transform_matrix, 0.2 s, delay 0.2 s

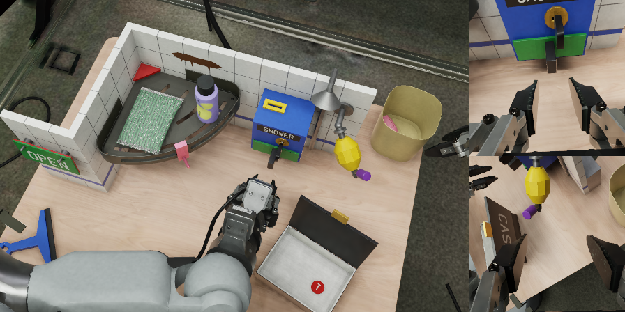R 537 -123 264, -3 56 -83, 81 -47 -35, 59. L 441 141 122, 82 0 -58, -1 -100 -2, 29. Camera 83 78 994, 41 14 -90, 32 -95 0
right matrix: 0.580 0.814 -0.031 0.537 0.684 -0.467 0.560 -0.123 0.442 -0.346 -0.828 0.264; gripper: 0.059
left matrix: 0.578 -0.010 0.816 0.441 -0.022 -1.000 0.003 0.141 0.816 -0.019 -0.578 0.122; gripper: 0.029

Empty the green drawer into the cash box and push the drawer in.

right matrix: 0.580 0.814 -0.031 0.537 0.684 -0.466 0.561 -0.123 0.443 -0.347 -0.827 0.264; gripper: 0.060
left matrix: 0.575 0.008 0.818 0.455 0.004 -1.000 0.007 0.142 0.818 -0.001 -0.575 0.126; gripper: 0.028
